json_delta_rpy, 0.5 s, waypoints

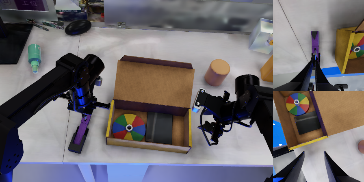R 356 -254 105, 16 42 -89, 94 -34 0, 51. L 362 135 80, 0 0 -100, -17 -98 0, 7. Camera -4 -1 857, 51 -3 -86, 6 -100 7

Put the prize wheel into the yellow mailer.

{"right": {"position": {"x": 3.1, "y": -72.2, "z": -1.4}, "rotation": {"roll": -0.4, "pitch": 0.2, "yaw": -5.9}, "grip": 0.64}, "left": {"position": {"x": 0.0, "y": -0.2, "z": 0.2}, "rotation": {"roll": -0.1, "pitch": 0.0, "yaw": 0.2}, "grip": 0.00}}
